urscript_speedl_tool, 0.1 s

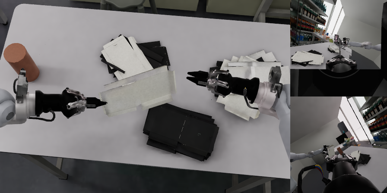R 133 904 417, -97 2 24, 21 53 82, 25. L -116 917 339, 96 28 10, 22 -44 -87, 1. Camera 1117, 0 93 36, 100 0 0

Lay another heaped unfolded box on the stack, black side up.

speedl(in_tool([-0.030, 0.040, -0.053, -0.58, 0.27, 0.33]), a=5) # right
rq_move(178) # right
speedl(in_tool([-0.008, -0.009, 0.022, 0.13, 0.20, 0.62]), a=5) # left
rq_move(255) # left
